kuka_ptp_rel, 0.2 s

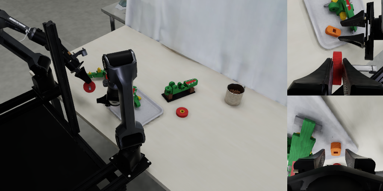R joints 49 100 -25 23 -21 -12, 170 -8 38, 38 51 -77, -80 59 0, 43. L joints -43 51 -12 -52 21 22, 115 110 128, 27 -64 -72, -43 -75 50, 14. Camera -424 -796 967, 52 52 -68, 71 -70 0

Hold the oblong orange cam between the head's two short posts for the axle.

R: PTP_REL {A1 -0.34, A2 2.57, A3 -1.14, A4 -1.72, A5 -1.32, A6 1.54}
R: GRIP(42.0)
L: GRIP(0.0)
